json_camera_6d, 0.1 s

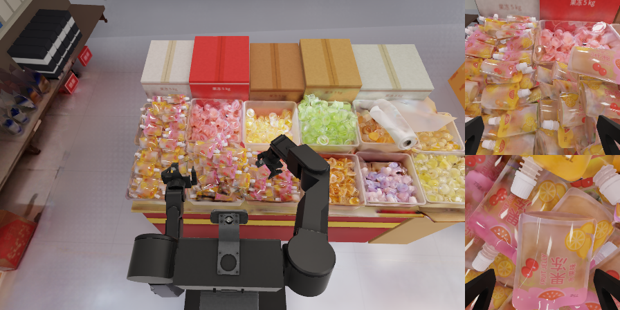R 160 78 1369, -35 64 68, -52 -74 43, 87. L -225 61 1221, 0 -62 79, 100 -3 -2, 99. Camera 1404, -2 -50 -87
{"right": {"position": [0.160, 0.078, 1.369], "rotation": [-0.778, 0.200, -0.595, -0.519, -0.738, 0.431], "gripper": 0.087}, "left": {"position": [-0.225, 0.061, 1.221], "rotation": [-0.035, -0.786, -0.618, 0.999, -0.025, -0.024], "gripper": 0.099}}

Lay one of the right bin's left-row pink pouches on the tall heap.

{"right": {"position": [0.155, 0.082, 1.373], "rotation": [-0.784, 0.181, -0.593, -0.503, -0.745, 0.437], "gripper": 0.088}, "left": {"position": [-0.225, 0.061, 1.221], "rotation": [-0.035, -0.786, -0.618, 0.999, -0.025, -0.024], "gripper": 0.099}}
